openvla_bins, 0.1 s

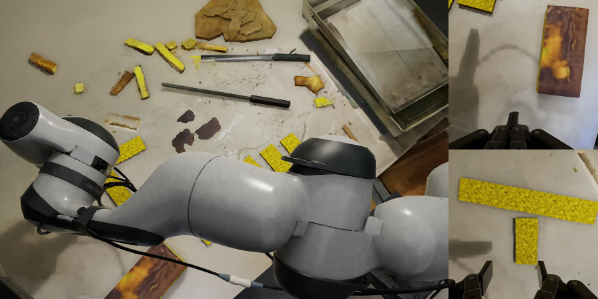R -319 80 835, -2 35 94, 77 -60 24, 60. L -363 336 680, 9 16 98, 82 54 -17, 1. Camera 943, 0 -31 -95

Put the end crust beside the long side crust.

128 128 129 128 128 129 171 128 128 128 128 128 128 1
